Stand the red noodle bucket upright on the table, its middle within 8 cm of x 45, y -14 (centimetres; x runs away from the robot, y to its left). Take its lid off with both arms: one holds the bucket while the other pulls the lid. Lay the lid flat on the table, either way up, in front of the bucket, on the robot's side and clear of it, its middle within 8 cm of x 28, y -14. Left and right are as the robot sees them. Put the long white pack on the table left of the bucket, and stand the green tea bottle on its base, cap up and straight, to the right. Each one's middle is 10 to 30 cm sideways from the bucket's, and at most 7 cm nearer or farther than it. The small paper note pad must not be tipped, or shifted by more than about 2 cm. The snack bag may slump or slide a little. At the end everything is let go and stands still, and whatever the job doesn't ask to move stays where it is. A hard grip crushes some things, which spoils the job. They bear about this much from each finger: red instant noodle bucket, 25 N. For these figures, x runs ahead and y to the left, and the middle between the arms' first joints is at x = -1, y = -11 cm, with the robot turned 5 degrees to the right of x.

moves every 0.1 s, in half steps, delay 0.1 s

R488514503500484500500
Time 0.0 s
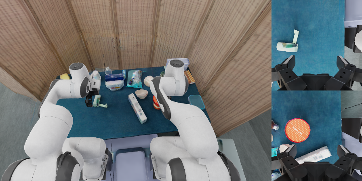C557 R554714373501600501502501400085e554631254 L428719368500600495503495400085e430631253

R475528507500468500500
R465540510500464500500
R469538510500464500500
R471534511500462500500
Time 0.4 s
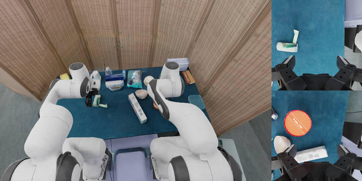C557 R548719374501600501524501403085e557630256 L428719368500600495503495400085e430631253

R471534511500462500500
R469538510500462500500
R469538510500462500500
R469536510500462500500
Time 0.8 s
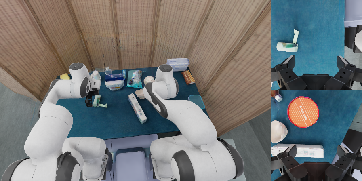C557 R542727376501600501551500414085e559628262 L428719368500600495503495400085e430631253

R471536511500462500500
R471536511500462502500
R471536511500462502500
R469536510500464500500
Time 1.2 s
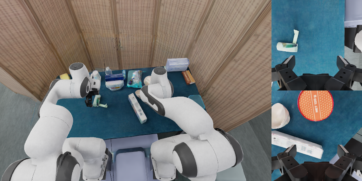C557 R535734377501600501573500432085e560626269 L428719368500600495503495400085e430631253

R467536510500464500500
R467536510500462500500
R469536510500462500500
R471536511500462500500
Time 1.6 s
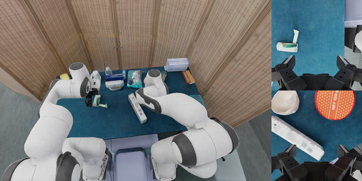C557 R528741379501600501589500455085e559624277 L428719368500600495503495400085e430631253

R468536512500462500500
R468534512500462502500
R468534512500462500500
R469536510500464500500
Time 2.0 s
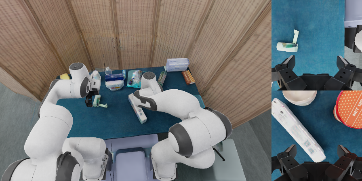C557 R521749381500600501599500483085e557623287 L428719368500600495503495400085e430631253

R469536510500464500500
R471534511500462502500
R472532513500462502500
R473530511498464502500
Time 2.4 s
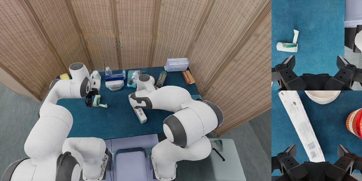C557 R515756382500600501599500511085e553623295 L428719368500600495503495400085e430631253

R475530509498462500500
R477526507500462500500
R481524508500464500500
R485524506500480502500
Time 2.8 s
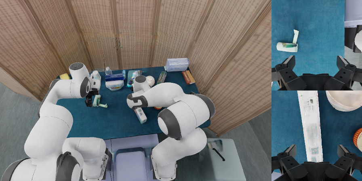C557 R510762384500600500592500539085e549624302 L428719368500600495503495400085e430631253

R487522507
R489520505
R492516503
R491514505
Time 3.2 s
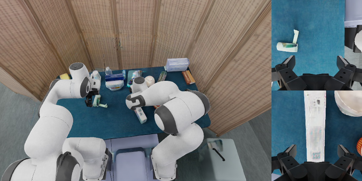C557 R508766384500600500590500544085e546625307 L428719368500600495503495400085e430631253

R492514503500498500500
R492514503
R492512503
R496506504
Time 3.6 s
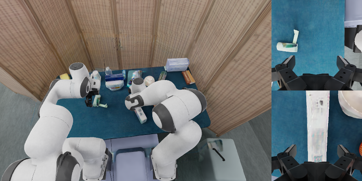C557 R507769385500600499589500545085e544626309 L428719368500600495503495400085e430631253

hold
hold
hold
R500522502
R500538504
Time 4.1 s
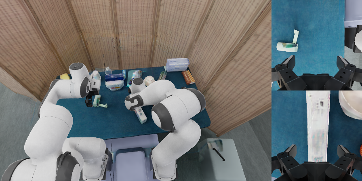C557 R506769385500600500589500545085e544627310 L428719368500600495503495400085e430631253

R500540504
R500530504
R500518502
R502522502
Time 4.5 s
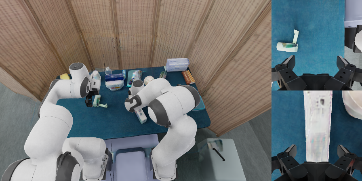C557 R506776385500600500590500545085e540629316 L428719368500600495503495400085e430631253

R502520502
R500516502
R500514502
R500516502
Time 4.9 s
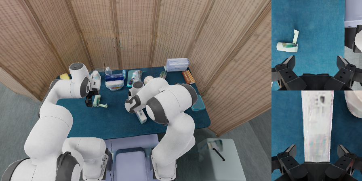C557 R506780385500600500590500545085e539630318 L428719368500600495503495400085e430631253

R502516502
R500510502
hold
hold
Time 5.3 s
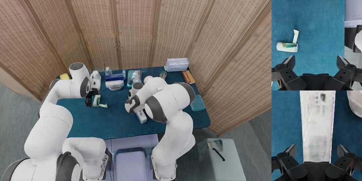C557 R506782385500600500590500545085e538631320 L428719368500600495503495400085e430631253

hold
hold
R502500500500500500460
R500500500500502500460
R500500500500500500460
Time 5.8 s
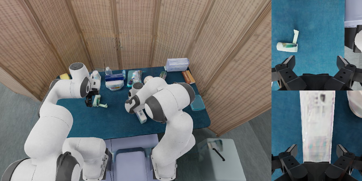C557 R506782385500600500590500544076e538631320 L428719368500600495503495400085e430631253

R500500500500500500460
R500500500500500500460
R500500502500500500460
R500500500500500500460
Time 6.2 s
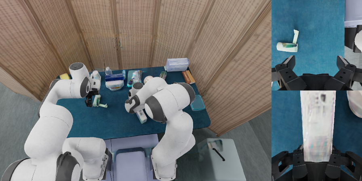C557 R506782386500600500590500544041e538631320 L428719368500600495503495400085e430631253

R500502500500500500461
R500502500500500500462
R496482500500500500462
R492462501
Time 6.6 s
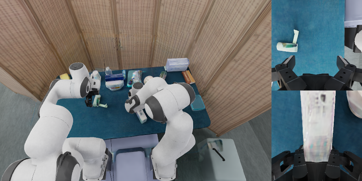C557 R506782386500600500590501544038e538631320 L428719368500600495503495400085e430631253

R475450505500508500490
R463454510500514498490
R456476511500524498490
R463486510500534498490
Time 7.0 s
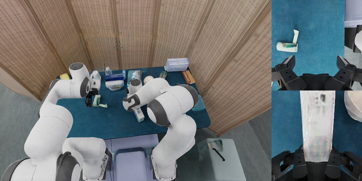C557 R501774387500600500593500537038e539629316 L428719368500600495503495400085e430631253

R464490512500536500490
R460490512500534500490
R450492514500536500490
R448496514500536500490
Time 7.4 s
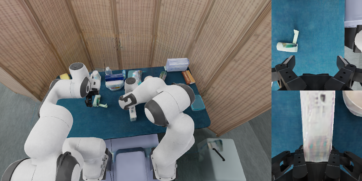C557 R493773389500600500599500511038e536630317 L428719368500600495503495400085e430631253

R446496516500536500490
R448496514498536498490
R446496514498536498490
R446494516500536500490
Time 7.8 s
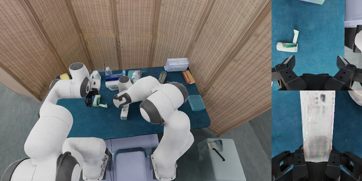C557 R482773392500600500599500484038e531633320 L428719368500600495503495400085e430631253

R452496517502534500490
R456498513500536500490
R458502511500536498490
R460504512500536498490
